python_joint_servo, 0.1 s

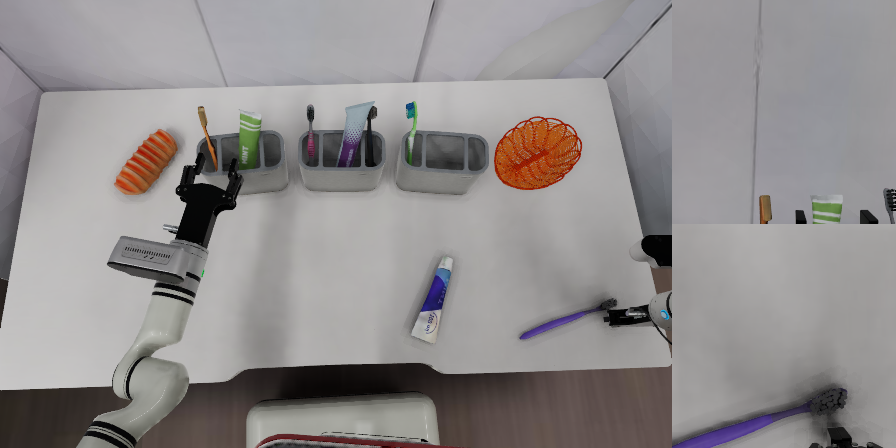R joints 12 73 -117 -60 -107 -64 173, 233 -486 15, 0 0 -100, -1 -100 0, 0. L joints 7 -114 119 76 147 -25 -167, 465 199 189, 98 -21 -8, -20 -98 3, 48. Camera 151 21 877, 30 -1 -95, -2 -100 1
right.servo_j([0.214, 1.267, -2.036, -1.047, -1.870, -1.109, 3.024])
right.gripper.move(0.000)
left.servo_j([0.122, -1.989, 2.070, 1.322, 2.559, -0.428, -2.923])
left.gripper.move(0.048)

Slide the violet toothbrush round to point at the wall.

right.servo_j([0.240, 1.295, -2.043, -1.006, -1.878, -1.098, 3.017])
left.gripper.move(0.049)
